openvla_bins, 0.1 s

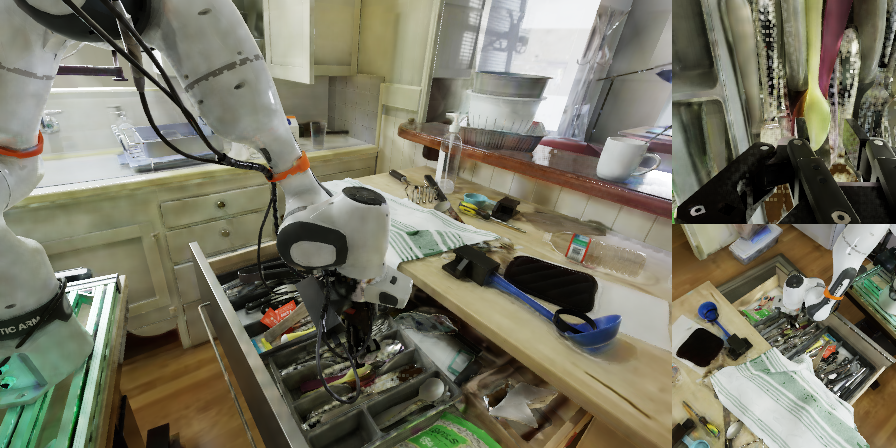R 40 263 655, -1 89 45, -37 -42 83, 32. Camera 417, 4 -89 -45

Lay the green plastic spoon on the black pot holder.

128 128 128 128 128 128 93
